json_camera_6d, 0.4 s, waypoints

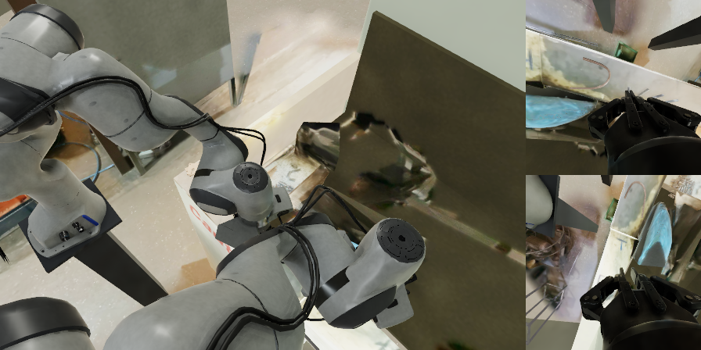R 193 269 783, 0 53 85, 45 -76 47, 22. L -15 169 1001, 3 48 88, -88 -40 25, 5. Camera 972, -1 -52 -85
{"right": {"position": [0.193, 0.269, 0.783], "rotation": [-0.891, -0.384, 0.242, 0.454, -0.760, 0.466], "gripper": 0.022}, "left": {"position": [-0.015, 0.169, 1.001], "rotation": [-0.470, 0.780, -0.413, -0.882, -0.400, 0.248], "gripper": 0.005}}

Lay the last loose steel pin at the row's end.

{"right": {"position": [0.193, 0.270, 0.783], "rotation": [-0.891, -0.384, 0.242, 0.454, -0.760, 0.466], "gripper": 0.022}, "left": {"position": [-0.020, 0.177, 1.009], "rotation": [-0.454, 0.796, -0.400, -0.890, -0.387, 0.240], "gripper": 0.000}}
